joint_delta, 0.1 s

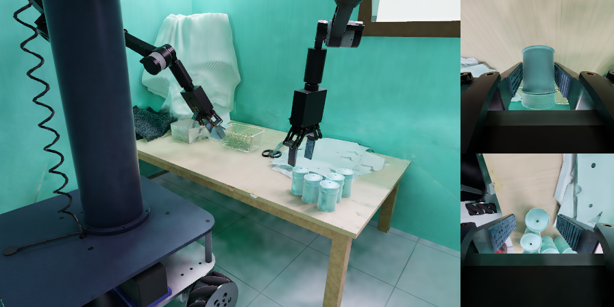R joints -31 49 -70 78 61 -54, 430 -314 104, 1 7 -100, 100 -8 0, 68. L joints 48 74 -72 -20 46 104, 474 80 83, 45 -21 -87, 14 98 -17, 47. Camera -319 -758 452, 67 65 -36, 70 -72 0

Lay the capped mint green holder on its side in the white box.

R500500500500500500502 L487467476482507307493
